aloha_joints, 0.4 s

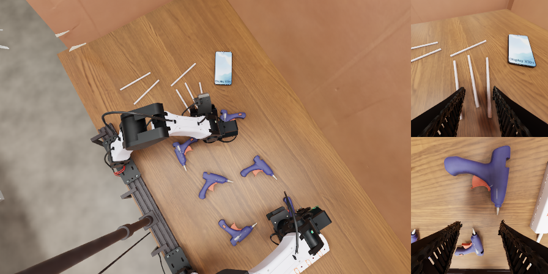R joints -2 117 91 -67 -1 3, 381 -262 72, -1 1 -100, -9 -100 -1, 62. L joints -20 118 70 -42 -57 -90, 377 272 54, 26 79 -56, 95 -32 -2, 45. Camera 218 -18 999, 11 17 -98, 85 -52 1
[-0.343, 2.062, 1.221, -0.741, -0.993, -1.570, 0.50, -0.032, 2.043, 1.585, -1.172, -0.021, 0.059, 0.69]

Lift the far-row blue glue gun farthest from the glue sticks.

[-0.343, 2.062, 1.221, -0.741, -0.993, -1.570, 0.49, -0.023, 2.058, 1.612, -1.176, -0.006, 0.069, 0.69]
